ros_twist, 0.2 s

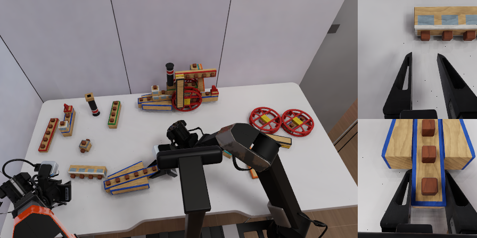R 230 100 27, -20 84 -50, 97 23 -1, 31. L 211 384 54, 71 -9 -70, -15 -99 -2, 28. Camera -175 45 830, 62 -7 -78, -11 -99 0

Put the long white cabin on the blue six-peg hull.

right_twist: {linear: {x: 0.001, y: 0.000, z: 0.002}, angular: {x: 0.00, y: 0.00, z: 0.00}}
right_gripper: {position: 0.000}
left_twist: {linear: {x: 0.000, y: -0.002, z: -0.005}, angular: {x: -0.01, y: 0.01, z: -0.02}}
left_gripper: {position: 0.027}
